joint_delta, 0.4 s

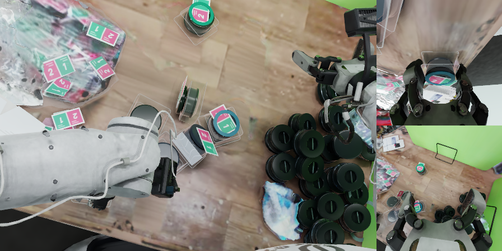R joints -89 -74 91 -126 -75 2 64, 458 -254 242, 81 9 -59, 12 -99 2, 120. L joints 28 -59 12 -100 48 -21 -69, 265 130 25, 0 8 -100, -98 20 1, 73. Camera 148 201 861, 25 -28 -92, -8 -96 27

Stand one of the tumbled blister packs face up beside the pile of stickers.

L500494500504497502495531
